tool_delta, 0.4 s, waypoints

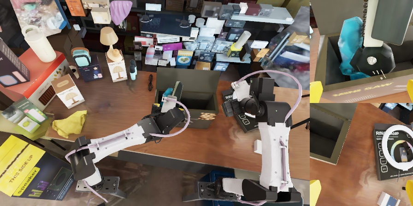R 375 609 386, 11 79 61, 93 -30 22, 94. L 81 695 407, 21 49 84, 97 -2 -24, 93. Camera 956, 2 85 53, 100 -2 0

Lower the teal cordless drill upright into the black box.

R500500500500500500499 L498477468504504502501
